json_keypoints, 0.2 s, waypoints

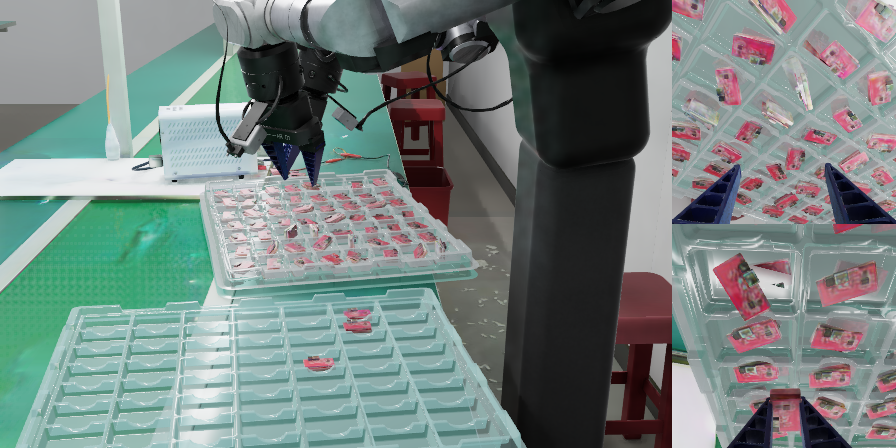R 395 -342 63, 26 2 -97, -26 96 -5, 18. L 359 -94 110, -15 -21 -97, 80 -60 1, 57. Camera 283 1198 464, 1 -95 -32, -100 -1 0
{"right": {"points": [363.9, -344.5, 179.4, 399.8, -360.7, 64.4, 389.7, -323.6, 62.4]}, "left": {"points": [376.6, -69.2, 226.4, 389.3, -117.4, 110.6, 327.7, -71.1, 110.2]}}

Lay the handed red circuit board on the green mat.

{"right": {"points": [352.4, -443.0, 170.8, 382.5, -460.8, 54.8, 382.3, -428.3, 54.3]}, "left": {"points": [376.8, -69.2, 226.5, 389.8, -117.5, 110.8, 327.7, -70.9, 110.3]}}
